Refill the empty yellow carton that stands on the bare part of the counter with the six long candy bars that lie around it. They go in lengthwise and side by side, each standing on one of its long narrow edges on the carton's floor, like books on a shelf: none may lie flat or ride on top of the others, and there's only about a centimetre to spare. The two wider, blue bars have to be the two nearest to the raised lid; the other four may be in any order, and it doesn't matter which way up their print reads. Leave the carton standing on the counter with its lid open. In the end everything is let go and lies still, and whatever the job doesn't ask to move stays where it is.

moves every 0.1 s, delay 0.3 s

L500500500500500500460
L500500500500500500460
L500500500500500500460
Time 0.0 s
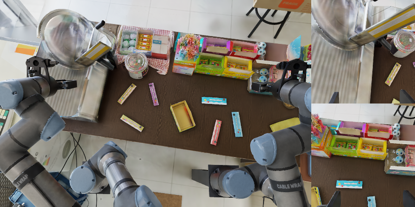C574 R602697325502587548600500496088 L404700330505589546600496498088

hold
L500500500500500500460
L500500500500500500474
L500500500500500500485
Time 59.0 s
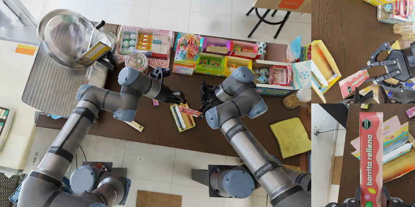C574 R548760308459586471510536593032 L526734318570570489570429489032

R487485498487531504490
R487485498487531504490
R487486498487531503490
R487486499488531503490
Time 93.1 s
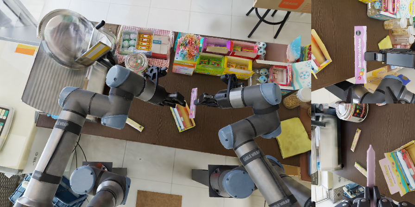C574 R539729316430571510570570490009 L521711308570571490570429490050

hold
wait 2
L499498501
L500498501
hold
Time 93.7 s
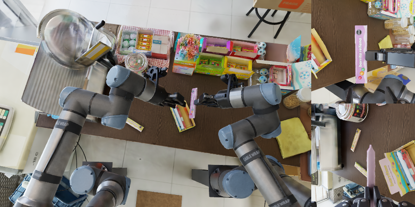C574 R539729316430571510570570490009 L521711308570571489570429490050

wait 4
R498508501500499498491
R494529503500495491491
R489558505500489481491
R485588505500482470491
R484611503501475461491
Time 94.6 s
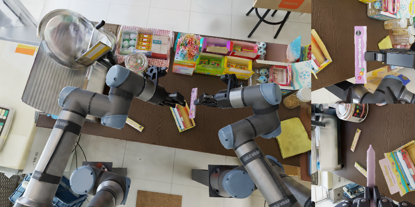C574 R539729316431571510571570490009 L521711308570571490570429490050

R487622499503469455491
R491619496504465454491
R496604494505466457491
R499579494504472466491
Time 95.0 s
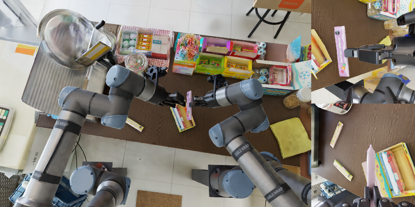C574 R535747317447585503585553500009 L521710308570571490570429490050

R501551496503480477491
R501530497502488486491
R501515498501493493491
R501508499500497497491
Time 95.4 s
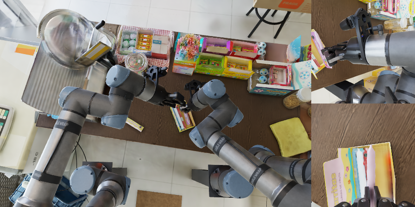C574 R534775316482598496594518528009 L521711308570571490570429490050

R501504499
R501503499
hold
hold
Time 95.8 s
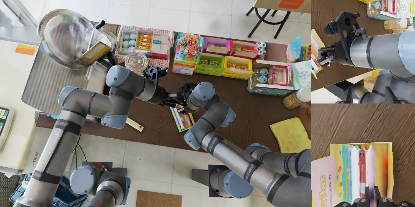C574 R534778316488599496594513533009 L521711308570571489570429490050

hold
hold
hold
hold
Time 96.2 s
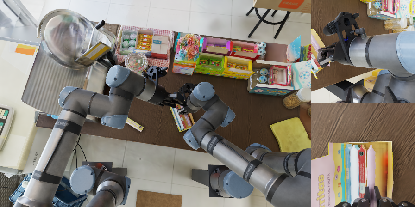C574 R534779316488599496594512533009 L521711308570571489570429490050

R499505500
R498511500
R498517500
R498521499
R498520499
R498519499
R498517499
R498516499
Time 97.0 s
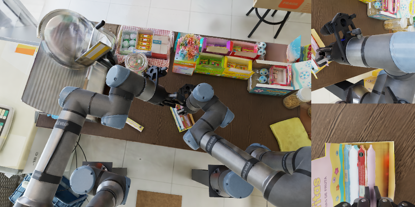C574 R534782316488599496594513533009 L521711308570571489570429490050

R498517499
R497514498
R496512498
R495508498
